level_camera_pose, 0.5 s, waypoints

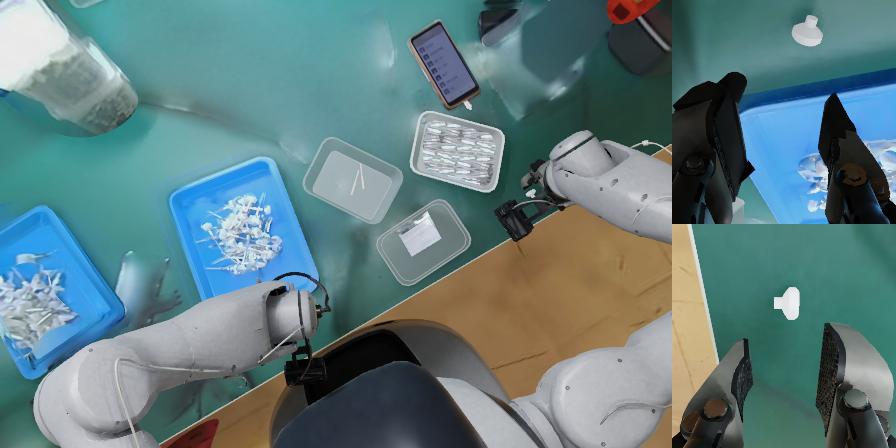R 390 1310 191, 0 100 0, -56 0 83, 36. L -73 1287 -41, 4 100 -1, -99 4 -14, 36. Camera 1360, 0 100 10, 100 0 0
R597828298500600500444500583036 L482822240504600499401504486036

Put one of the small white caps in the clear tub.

L480825236501600500400501503036
